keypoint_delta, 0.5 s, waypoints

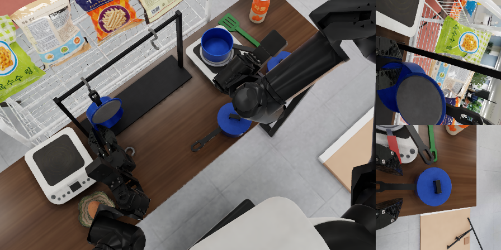R 215 942 451, 44 82 35, 63 -1 -78, 42. L -255 963 308, -50 29 82, 78 -27 57, 13. Camera 1040, 0 95 32, 100 0 0

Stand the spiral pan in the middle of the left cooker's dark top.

R509516507500500498496500506 L512491478503501503497503497
